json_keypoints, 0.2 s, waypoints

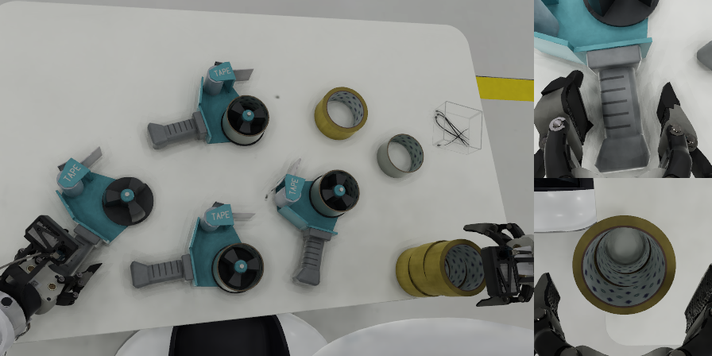R 190 -319 150, 1 46 -89, 100 0 1, 119. L 246 310 23, 57 -50 -65, -67 -74 -1, 64. Camera 161 205 848, 24 -25 -94, -6 -97 24
{"right": {"points": [189.5, -374.1, 256.5, 120.5, -319.0, 149.5, 259.8, -318.5, 150.6]}, "left": {"points": [177.3, 370.2, 100.6, 217.6, 278.7, 22.2, 273.6, 341.0, 22.9]}}

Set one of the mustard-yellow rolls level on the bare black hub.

{"right": {"points": [189.0, -370.7, 234.0, 120.9, -315.1, 127.7, 257.0, -315.1, 127.6]}, "left": {"points": [177.6, 370.7, 100.6, 217.3, 279.1, 22.0, 273.4, 341.1, 22.5]}}
